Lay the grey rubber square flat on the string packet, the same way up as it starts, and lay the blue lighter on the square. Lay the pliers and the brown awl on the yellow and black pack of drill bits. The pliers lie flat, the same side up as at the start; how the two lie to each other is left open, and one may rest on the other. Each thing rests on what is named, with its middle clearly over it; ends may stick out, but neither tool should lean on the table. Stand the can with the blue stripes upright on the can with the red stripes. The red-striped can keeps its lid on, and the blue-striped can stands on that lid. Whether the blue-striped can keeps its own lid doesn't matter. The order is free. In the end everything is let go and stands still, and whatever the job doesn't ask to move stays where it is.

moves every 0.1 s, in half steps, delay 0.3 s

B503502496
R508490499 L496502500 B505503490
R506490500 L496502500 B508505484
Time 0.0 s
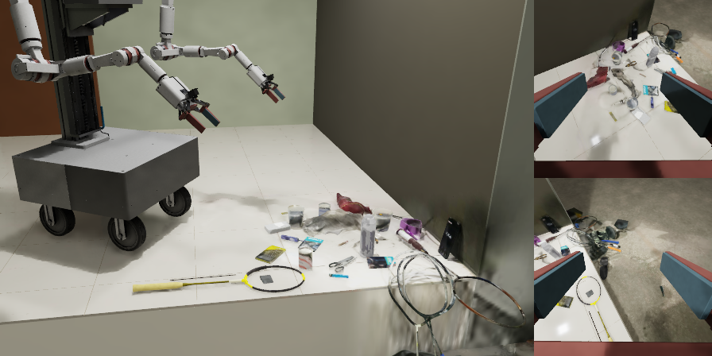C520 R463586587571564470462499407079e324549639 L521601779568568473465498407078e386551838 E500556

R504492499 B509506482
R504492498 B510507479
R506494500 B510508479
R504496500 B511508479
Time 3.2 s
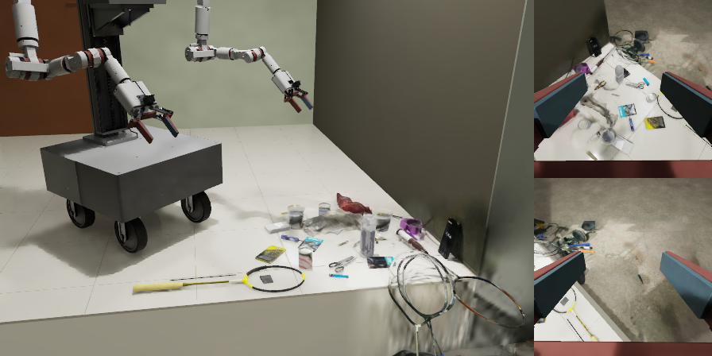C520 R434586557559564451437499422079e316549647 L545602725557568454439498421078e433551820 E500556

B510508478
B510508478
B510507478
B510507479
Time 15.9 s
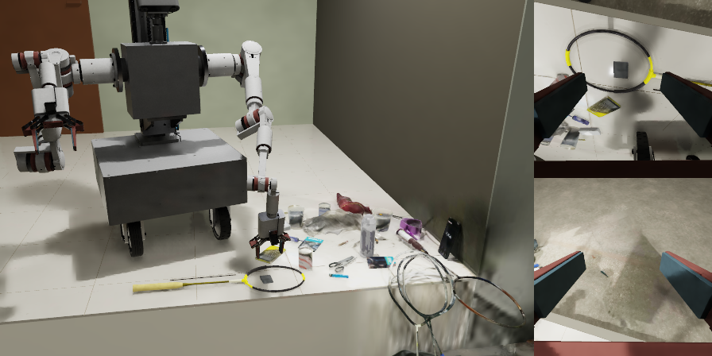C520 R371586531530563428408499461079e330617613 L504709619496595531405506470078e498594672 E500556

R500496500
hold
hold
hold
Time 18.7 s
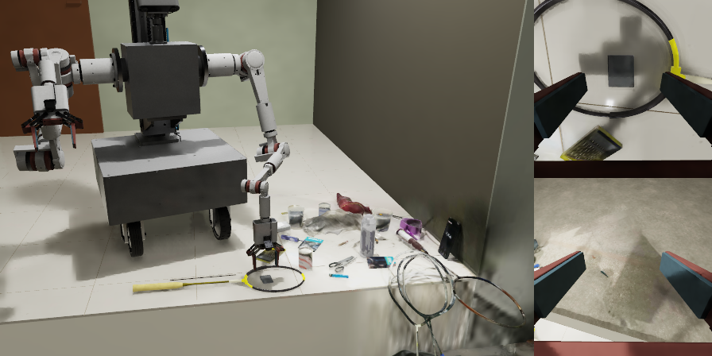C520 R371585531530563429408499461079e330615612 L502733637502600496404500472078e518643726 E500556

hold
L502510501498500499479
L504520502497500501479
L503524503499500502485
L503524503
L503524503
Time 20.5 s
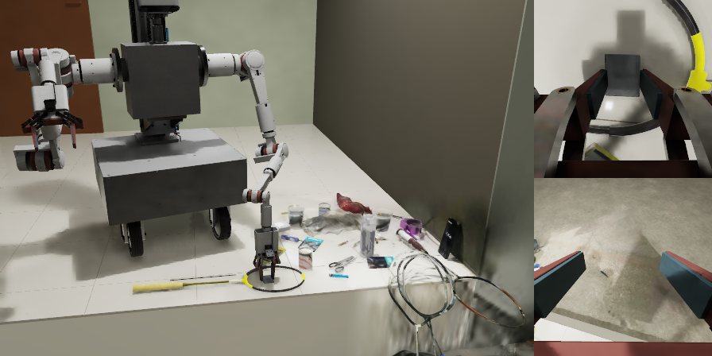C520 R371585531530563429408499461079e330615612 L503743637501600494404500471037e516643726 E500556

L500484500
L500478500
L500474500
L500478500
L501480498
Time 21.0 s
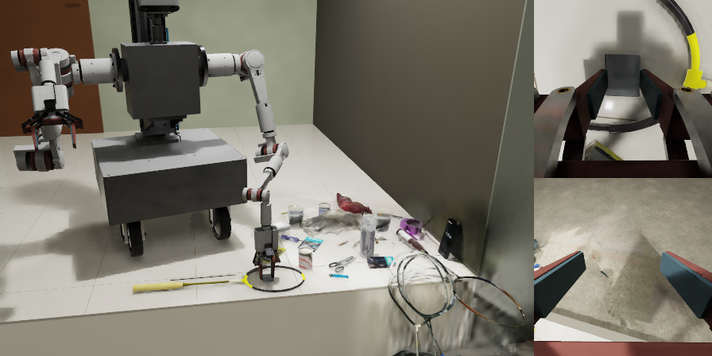C520 R371585531530563429408499461079e330615612 L503741637501600495404500472037e516643726 E500556

L501480498
L500490500
hold
hold
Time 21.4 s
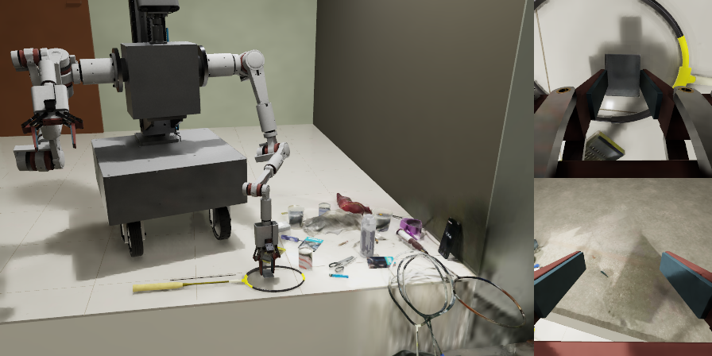C520 R371585531530563429408499461079e330615612 L503736638501600495404500472037e518643727 E500556

hold
L506496507500498500490e503502508
L521484531501488503490e514508532
L542470560503478503490e528512562
L562454583503472503490e537512586
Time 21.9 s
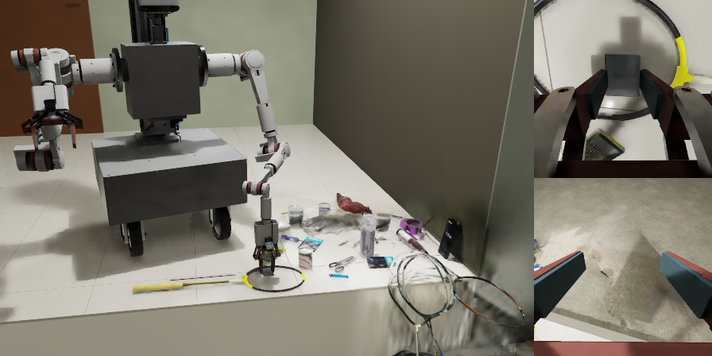C520 R371585531530563429408499461079e330615612 L503735638501600494404500472037e519643729 E500556

L575438600501468503490e543508603
L580426608500466500490e545500609
L578420608499470497490e543494603
L570424595500476496490e537488590
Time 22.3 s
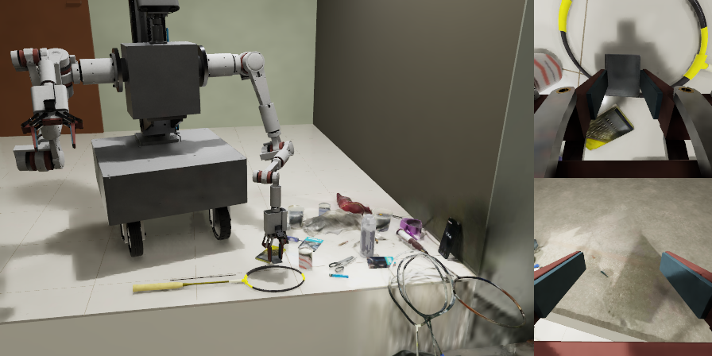C520 R371585531529563428408499461079e330615612 L513726651500600496411498455037e524645741 E500556

L552436577500482496490e527488568
L530460546500490496490e517492542
L512486518e506496516
L503498503
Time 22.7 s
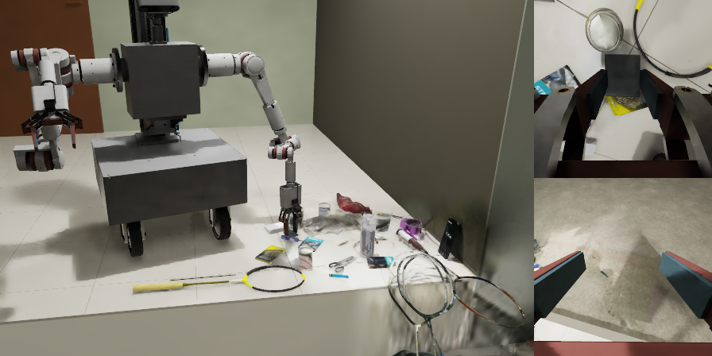C520 R371585531529563429408499461079e330615612 L528710672502600496422499438037e532643760 E500556

hold
hold
hold
L508518512499494502490e497502516
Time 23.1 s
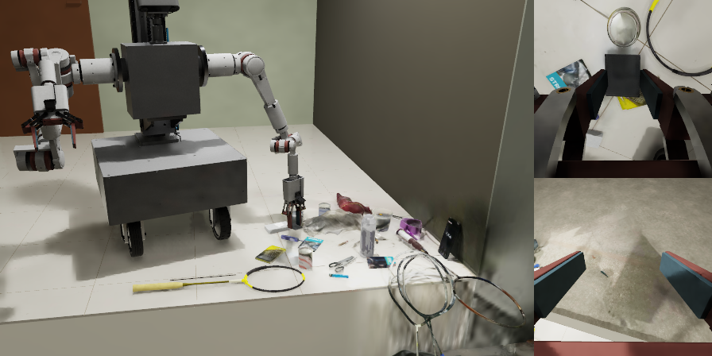C520 R371585531530563429408499461079e330615612 L530706676504600496424500435037e533642766 E500556

L535558546500480504490e487504555
L568598595502464505490e477502599
L596618637503456503490e470494626
L609614662503456499490e470484631
L601588656504462495490e473478613
L567552613504474495490e483484571
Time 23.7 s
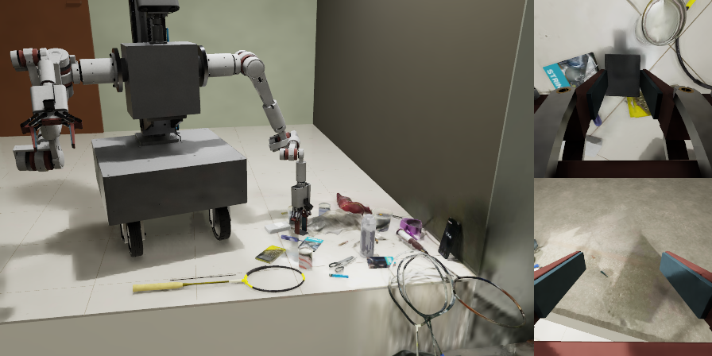C520 R371585531529563428408499462079e330615612 L540720688502600495437497423037e531642778 E500556

L525522552501490498490e491492531
L504506511
hold
hold
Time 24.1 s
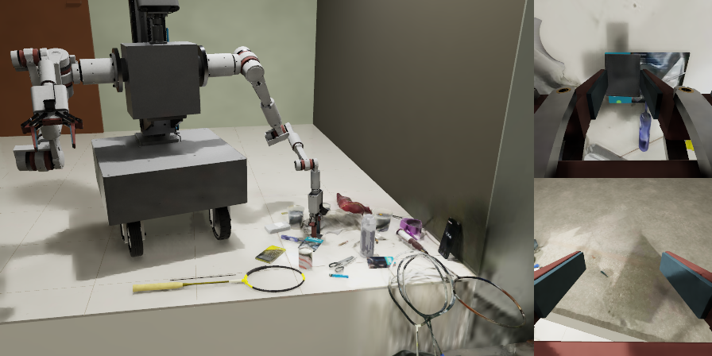C520 R371585531530563429408499461079e330615612 L557736715505600498457500410037e526639798 E500556

hold
L498508495
L497516492
L497518492
L497520492
L498518495
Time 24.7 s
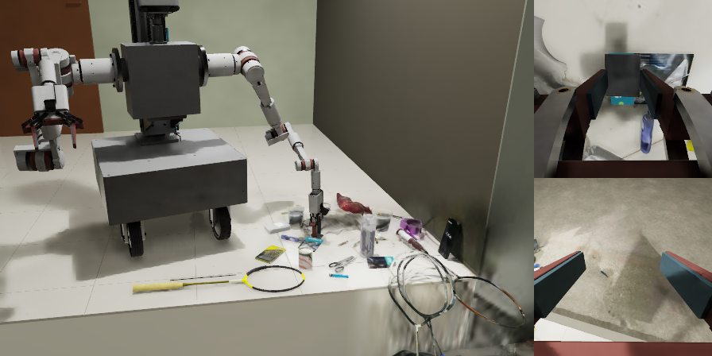C520 R371585531530563429408499461079e330615612 L557737715505600497457500410037e526639799 E500556

L499516497
L498512499
L498510499
L500506500502500501515
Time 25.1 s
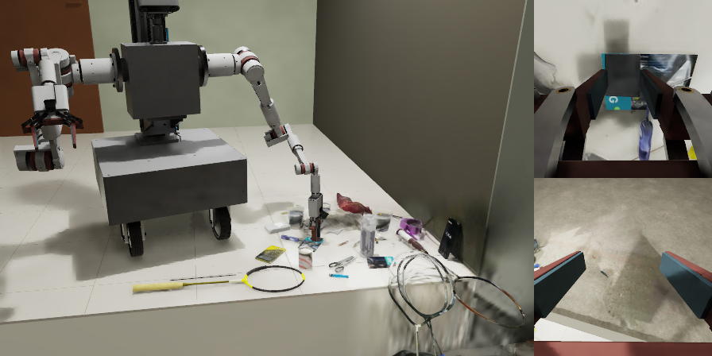C520 R371585531530563429408499461079e330615612 L557740714505600497457500410037e525640797 E500556

L500502500502500501515
L501500498500500500512
hold
hold
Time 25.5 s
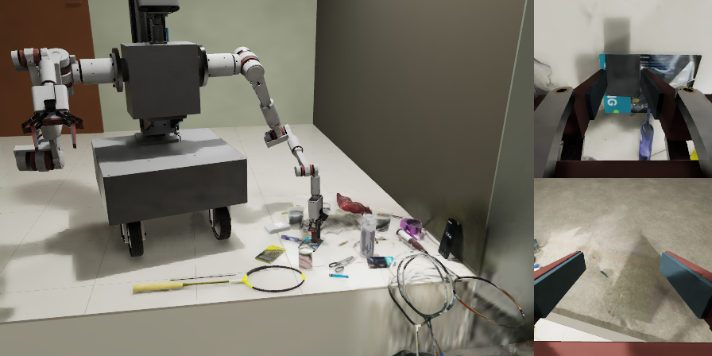C520 R371585531530563429408499461079e330615612 L557742714505600498457500410044e525641796 E500556

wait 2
L500490500
L500478500
L499474497500500500508
L501472498500500500508
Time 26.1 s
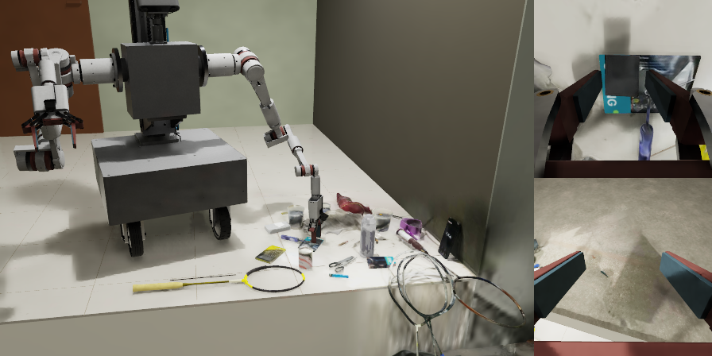C520 R371585531530563429408499461079e330615612 L557742714505600498457500410050e525641796 E500556

L500472500500500500505
L502478501
L503478499
L501474498
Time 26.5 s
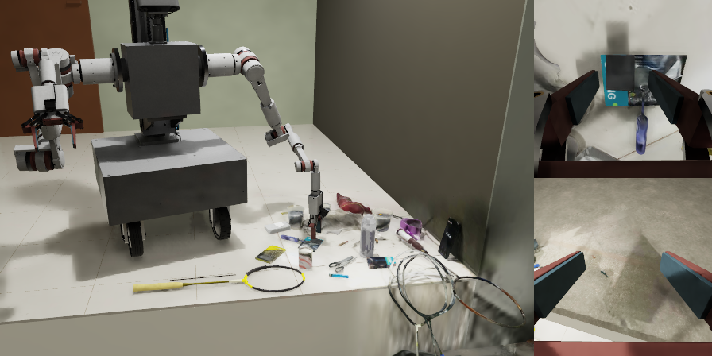C520 R371585531530563429408499461079e330615612 L557736713504600498457500410057e526640796 E500556

L500486500
hold
hold
hold
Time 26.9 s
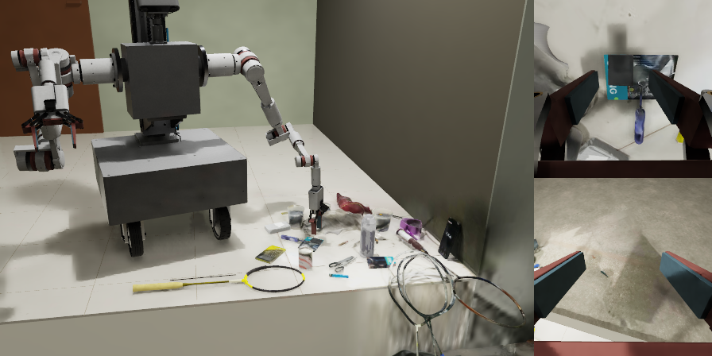C520 R371585531530563429408499461079e330615612 L557731713505600498457500410057e527639797 E500556

hold
L503502488500498500500e502504490
L510510461498494499500e508512462
L519514421498488499500e515520426
L525514387499484497500e524522390
L535504354498482495500e528514364
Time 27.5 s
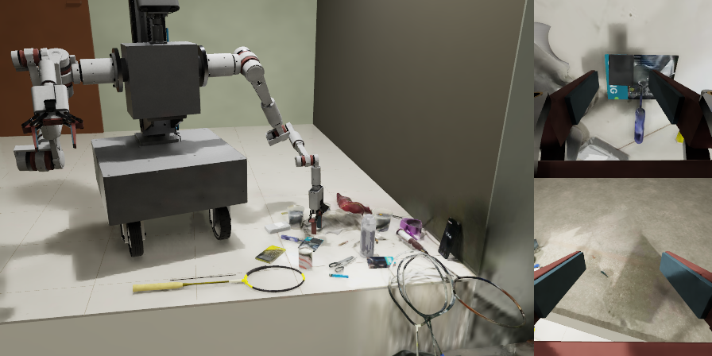C520 R371585531530563429408499461079e330615612 L557731712505600498458500409057e528639794 E500556

L539490336496482494500e531502348
L545470326495482491500e534486340
L550452330496484489500e534470342
L552438344497486488500e529458353
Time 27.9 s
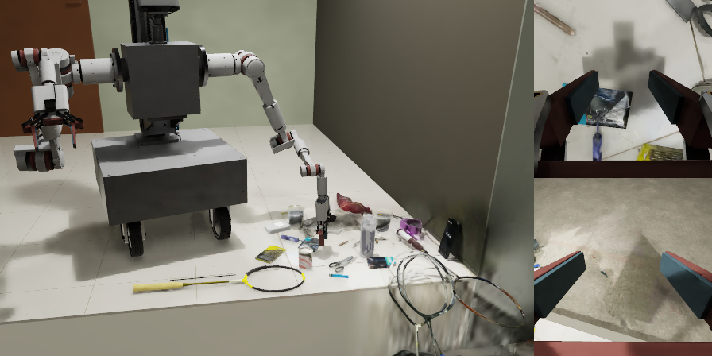C520 R371585531530563429408499461079e330615612 L563733687507600498470501405057e532642772 E500556

L549434367497488488500e524454375
L539442399497490488500e516458407
L524462440499494493500e510472446
L508486477e503488477
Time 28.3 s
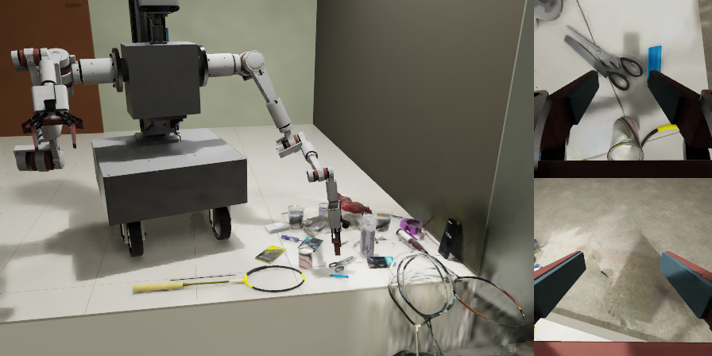C520 R371585531530563429408499461079e330615612 L574724655515599497482500402057e539636742 E500556

L502498496
hold
hold
hold
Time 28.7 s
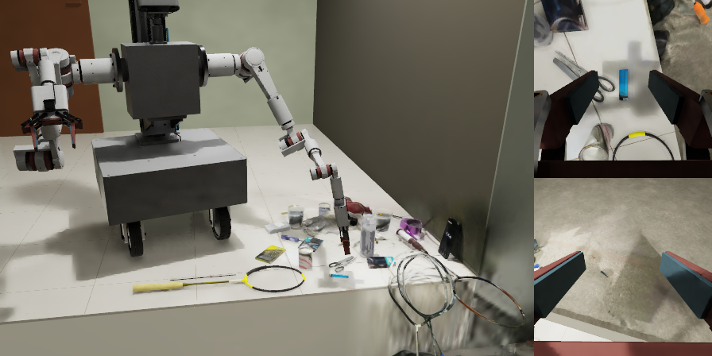C520 R371585531529563428408499462079e330615612 L579716643520598497486499401057e541631730 E500556

L500512500499500502480
L500524500501500503480
L500528500501500503486
L501526498500500504500
L500526500
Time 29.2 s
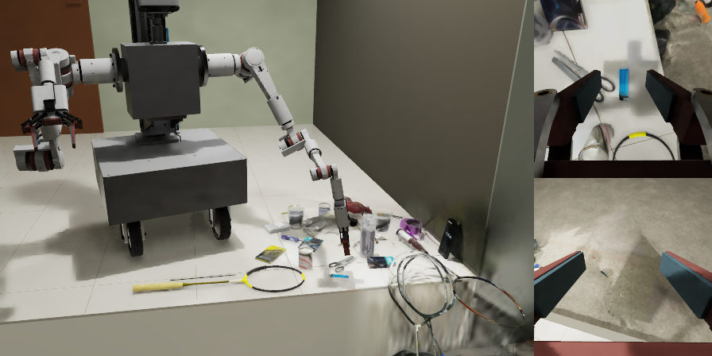C520 R371585531529563428408499462079e330615612 L578718643519598497486500401045e541631730 E500556

L500526500501500503500
L500528500500500504500
L501528498
L500526500501500503500
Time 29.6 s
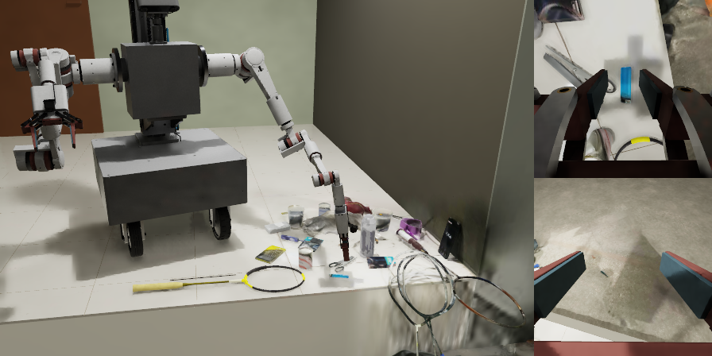C520 R371585531529563428408499462079e330615612 L578724644517599498486500401037e540631728 E500556

L498526499
L500526500501500503500
L500528500
L500528500
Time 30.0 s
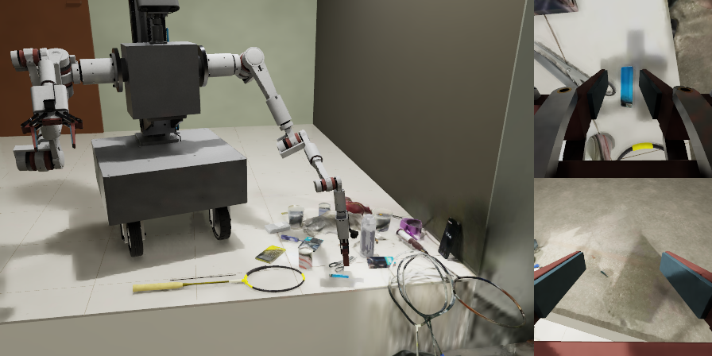C520 R371585531529563428408499462079e330615612 L578730644514599498486500401037e539630726 E500556

L498528499499500502500
L498528499
L498526499
L500514500
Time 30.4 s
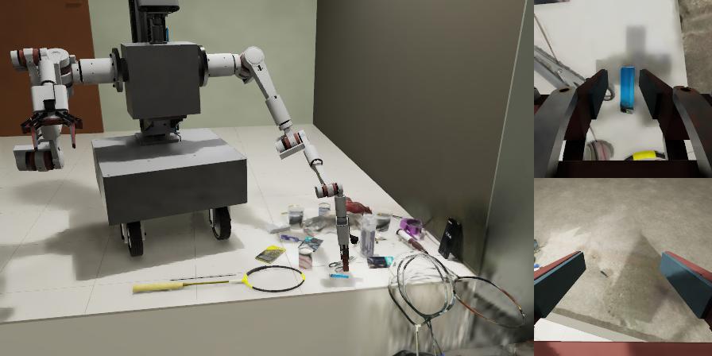C520 R371585531529563428408499462079e330615612 L579736644513599498486500401037e537630723 E500556

L500514500
L501518498
L498512499
L498508499
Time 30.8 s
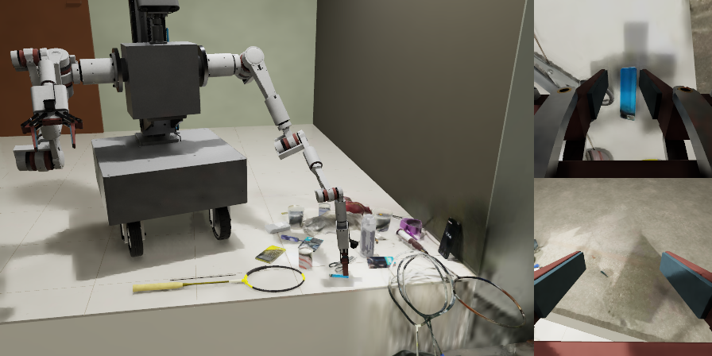C520 R371585531529563428408499462079e330615612 L578740644512599498486500401037e536630721 E500556

L500510500
L500508500500500500471
L500504500500500500471
L498500499500500500481
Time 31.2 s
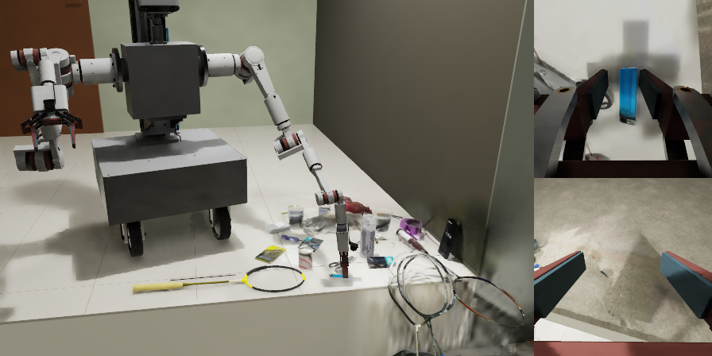C520 R371585531529563428408499462079e330615612 L578742644512599498486500401037e535629720 E500556

L498500499500500500488
L500502500500500500488
L500502500500500500488
L500492500
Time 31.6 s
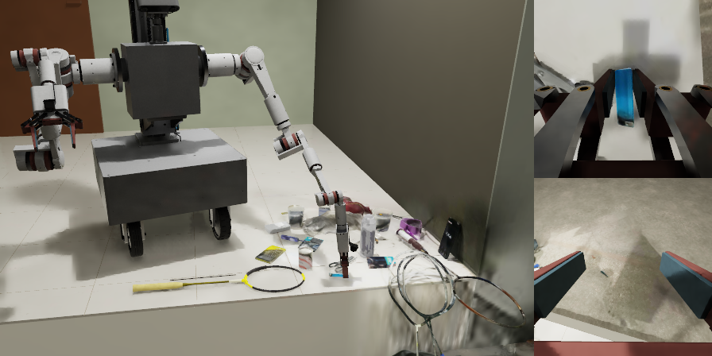C520 R371585531529563428408499462079e330615612 L578743644512599498486500401020e535629720 E500556

L500482500
L499478497
L501476498
L500478500
L500480500
L502482501
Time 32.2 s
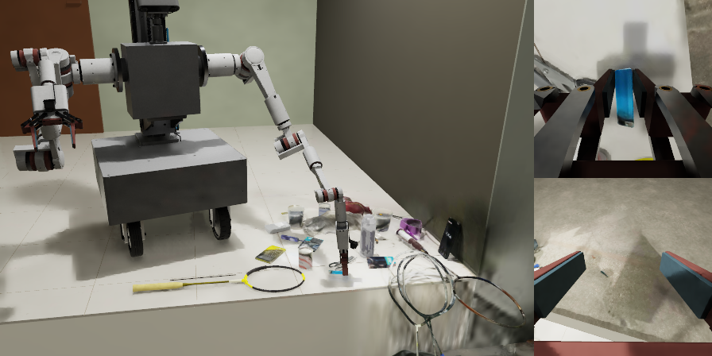C520 R371585531529563428408499462079e330615612 L578739643512599498485500401020e536629721 E500556

L502490501
hold
hold
hold
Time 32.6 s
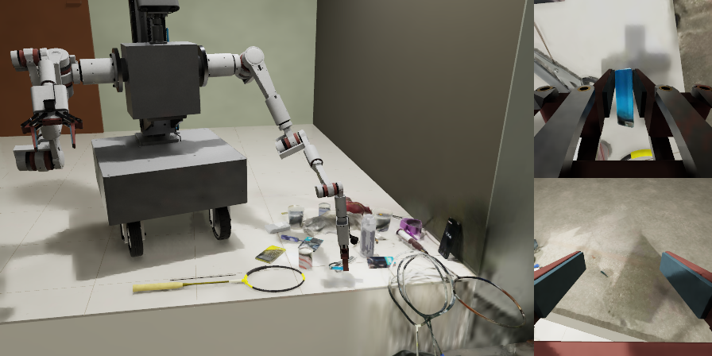C520 R371585531529563428408499462079e330615612 L578734643513599498485500401020e537630723 E500556

L498498504e502502505
L496488515499502502490e506510522
L494476530501504503490e508516543
L493464543501504503490e510520559
L492454549500506500490e513520571
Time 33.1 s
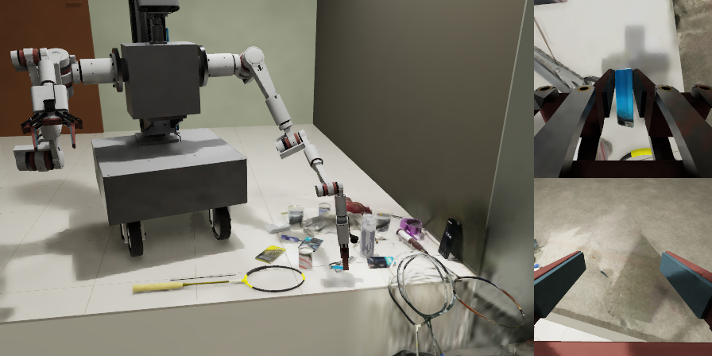C520 R371585531529563428408499462079e330615612 L578733643512599497485499401020e538630725 E500556

L492450555499506497490e513518575
L492450555499506497490e509514569
L493458547500506500490e507510555
L496474529e504504530
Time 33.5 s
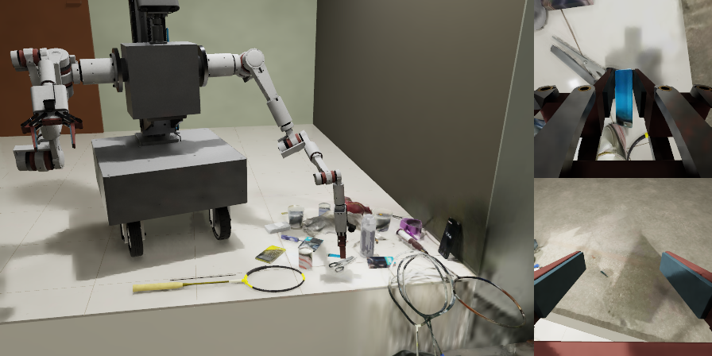C520 R371585531529563428408499462079e330615612 L576725652511599497481500402020e540634736 E500556

L500492511e502502512
hold
hold
hold
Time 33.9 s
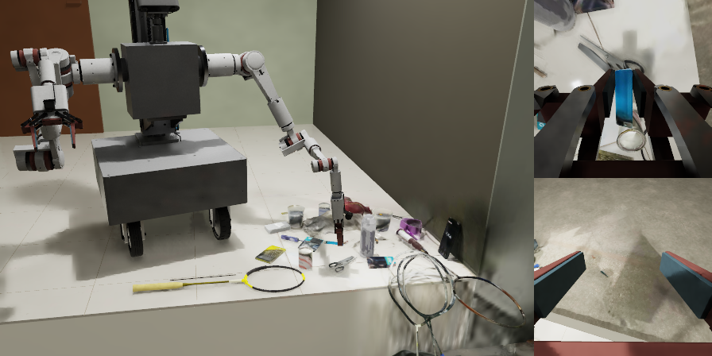C520 R371585531529563428408499462079e330615612 L575717660512599497479499402020e541636747 E500556

hold
L497508512e497506512
L489528541500506500490e489516541
L477550579499510502490e479526580
L470562616501512503490e469530613
L469560639501514503490e463524632
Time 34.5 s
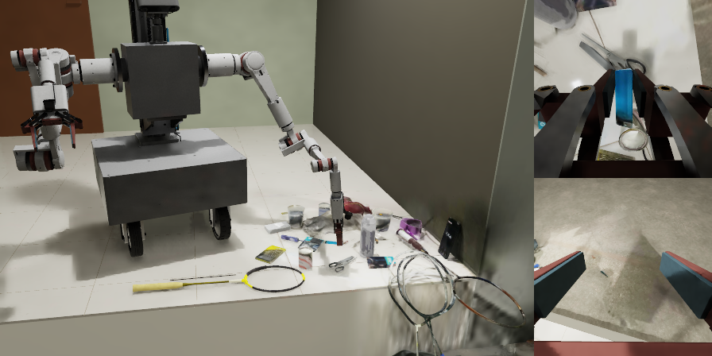C520 R371585531529563428408499462079e330615612 L574718662511599497478499403020e540637750 E500556

L469550648502516501490e461512642
L472538647503516499490e462498640
L475524631501514498490e464488624
L481510605501510498490e471484598
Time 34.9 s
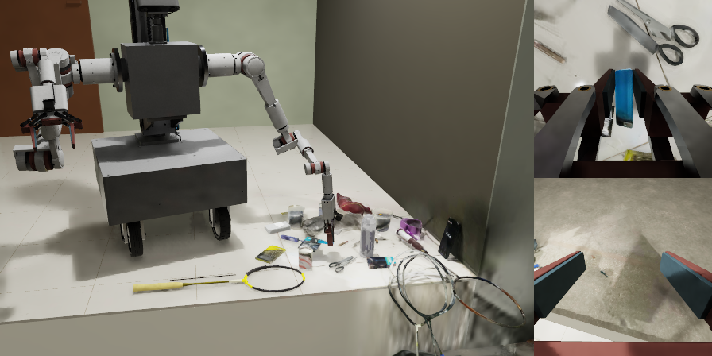C520 R370585531529563428408499462079e330615612 L568729685510599495467498405020e534641772 E500556

L489504565503506499490e484488558
L496502524e495496522
L500502504
hold
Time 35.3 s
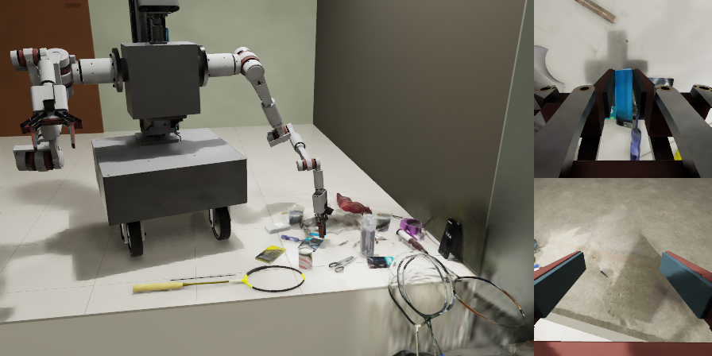C520 R371585531529563428408499462079e330615612 L563734710510599495459500409020e528639795 E500556

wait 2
L502508496
L501518492
L501520492
L501520494498502499490
